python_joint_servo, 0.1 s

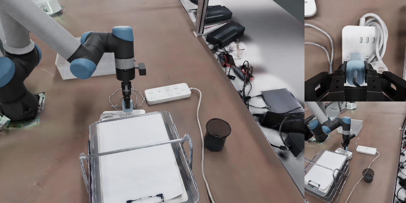R joints -199 -76 124 -142 -111 -16, 471 -114 82, -5 -36 -93, -5 -93 36, 26. Camera 453 -783 776, 13 68 -72, 98 -18 0
arm.servo_j([-3.476, -1.333, 2.163, -2.476, -1.935, -0.284])
arm.gripper.move(0.026)

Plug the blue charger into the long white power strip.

arm.servo_j([-3.454, -1.374, 2.112, -2.375, -1.901, -0.275])
arm.gripper.move(0.000)
